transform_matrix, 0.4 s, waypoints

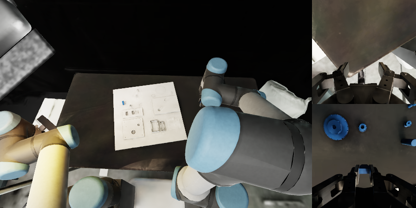R 451 -227 89, 0 0 -100, -100 -3 1, 19. L 180 469 143, 0 0 -100, -58 -81 0, 58. Camera -16 2 894, 49 2 -87, 2 -100 -2
right matrix: 0.026 -1.000 -0.005 0.451 -1.000 -0.026 -0.002 -0.227 0.002 0.005 -1.000 0.089; gripper: 0.019
left matrix: 0.813 -0.582 0.001 0.180 -0.582 -0.813 -0.003 0.469 0.003 0.002 -1.000 0.143; gripper: 0.058

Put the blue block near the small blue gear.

right matrix: 0.001 -1.000 -0.003 0.401 -1.000 -0.001 -0.002 -0.291 0.002 0.003 -1.000 0.043; gripper: 0.000
left matrix: 0.813 -0.582 0.000 0.180 -0.582 -0.813 -0.004 0.469 0.002 0.003 -1.000 0.143
